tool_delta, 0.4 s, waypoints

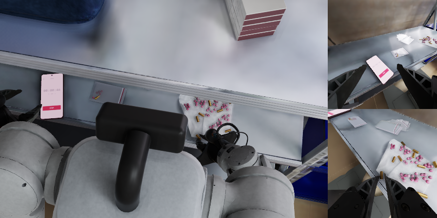R 112 1222 340, -40 76 52, 79 0 61, 19. L -390 1093 422, 46 59 66, 82 0 -57, 82. Camera 1232, 0 94 34, 100 0 0

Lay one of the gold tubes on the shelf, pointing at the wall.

R498500503500500500499
